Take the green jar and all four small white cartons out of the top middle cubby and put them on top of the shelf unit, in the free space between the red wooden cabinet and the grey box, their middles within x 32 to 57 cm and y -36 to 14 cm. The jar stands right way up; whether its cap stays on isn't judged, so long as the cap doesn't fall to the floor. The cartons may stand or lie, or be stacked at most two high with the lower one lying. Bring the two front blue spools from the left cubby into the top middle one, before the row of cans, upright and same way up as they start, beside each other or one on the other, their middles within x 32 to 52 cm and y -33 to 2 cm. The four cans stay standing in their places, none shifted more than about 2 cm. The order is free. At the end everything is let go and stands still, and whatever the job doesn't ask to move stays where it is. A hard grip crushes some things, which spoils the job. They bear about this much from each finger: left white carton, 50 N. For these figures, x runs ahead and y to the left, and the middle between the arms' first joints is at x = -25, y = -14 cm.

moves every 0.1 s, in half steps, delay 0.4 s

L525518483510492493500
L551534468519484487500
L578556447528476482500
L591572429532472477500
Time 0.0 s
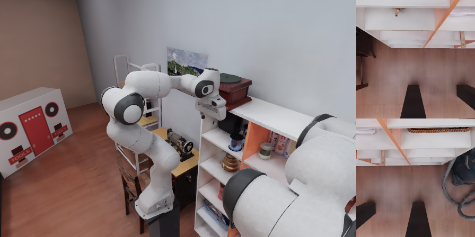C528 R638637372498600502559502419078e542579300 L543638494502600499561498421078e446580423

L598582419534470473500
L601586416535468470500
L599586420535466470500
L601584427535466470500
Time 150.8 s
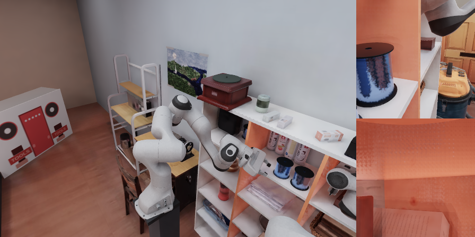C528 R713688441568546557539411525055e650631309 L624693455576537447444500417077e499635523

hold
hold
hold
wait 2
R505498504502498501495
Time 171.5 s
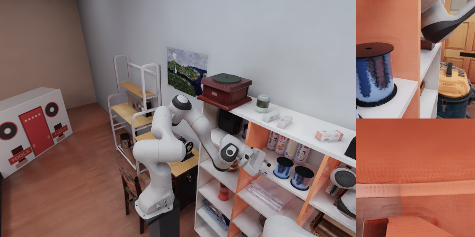C528 R715696447556556561547418532050e652636316 L624693455576537447444500417077e499635523

hold
R500500500498500499495
R500500500498500499495
R500498500498500499494
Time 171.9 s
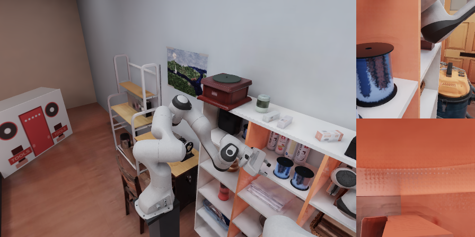C528 R715696447556556561548418532050e652636317 L624693455576537447444500417077e499635523

R501498498500500500494
R501498498500500500494
R501496498501500498494
R501496498499502497495
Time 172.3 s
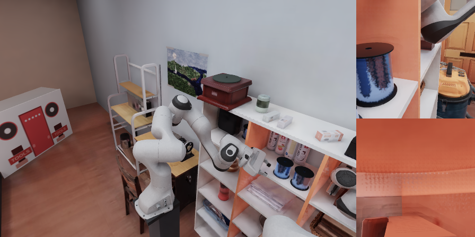C528 R715696447555557561548418532043e652636317 L624693455576537447444500417077e499635523

R501496498499502497495
R498488495502502496507
R495480491503502493500
R489468484508502488500
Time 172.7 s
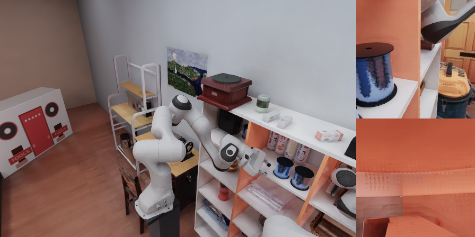C528 R715697447555557561548419532038e652636317 L624693455576537447444500417077e499635523

R481458478509502484500
R475448472513502482500
R469448466514504482500
R470462469512504488500
R474476475508504493500
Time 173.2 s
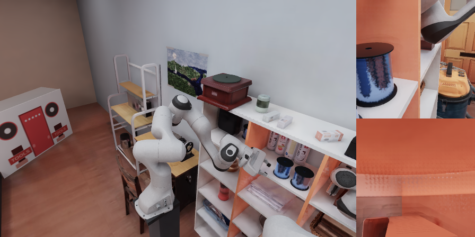C528 R715696447556555562546417532038e652636316 L624693455576537447444500417077e499635523

R481486483506504496500
R486490487506504496500
R489490491505504498500
R489490491505504498500
